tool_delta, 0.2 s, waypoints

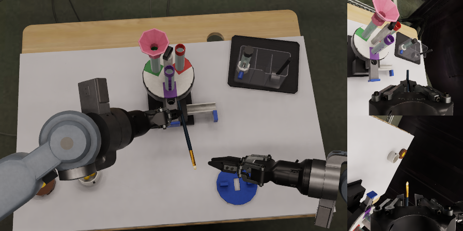R 86 923 210, -94 27 22, -35 -81 -48, 22. L 10 893 307, 58 71 39, 79 -61 -6, 5. Camera 1147, 0 95 32, 100 0 0

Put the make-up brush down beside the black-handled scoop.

R500500515500500500499 L500500500500500500495
